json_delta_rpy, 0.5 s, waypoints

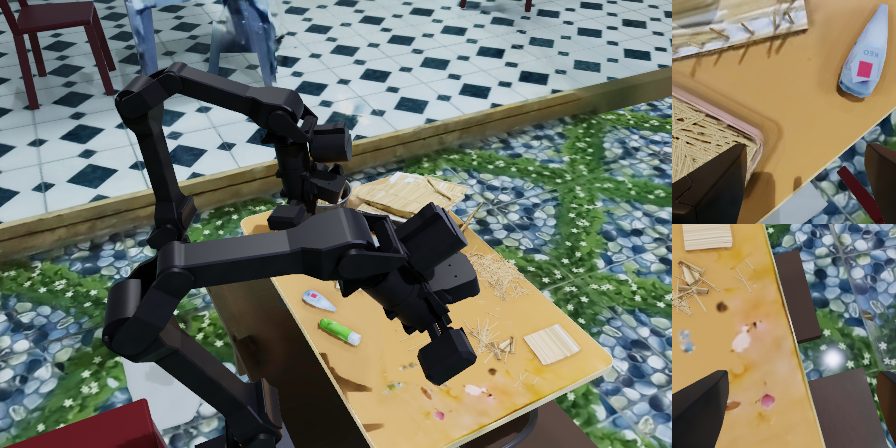R 280 -318 225, 60 -14 -79, -22 -98 0, 60. L 234 88 134, 10 -9 -99, -66 -75 0, 49. Camera -88 -734 839, 33 71 -62, 91 -42 0

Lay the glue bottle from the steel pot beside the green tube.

{"right": {"rotation": {"roll": 0.0, "pitch": -0.1, "yaw": -0.1}}, "left": {"position": {"x": -7.2, "y": 90.8, "z": 38.2}, "rotation": {"roll": -9.1, "pitch": -10.5, "yaw": 16.5}, "grip": 0.70}}
